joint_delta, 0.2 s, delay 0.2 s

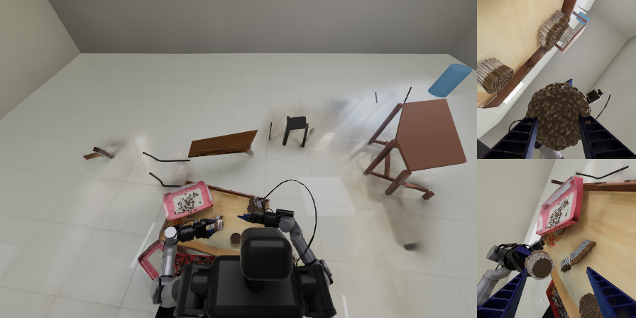R joints -18 -27 17 -111 -76 56 -82, 378 28 219, 36 87 -34, 40 -47 -78, 82. L joints -3 35 6 -81 116 78 61, 337 178 170, 36 -91 -23, 63 6 77, 49. Camera -54 62 1333, 62 -1 -79, -1 -100 1

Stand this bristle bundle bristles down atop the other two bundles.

R547544497534426480390501 L480451492539533516522489
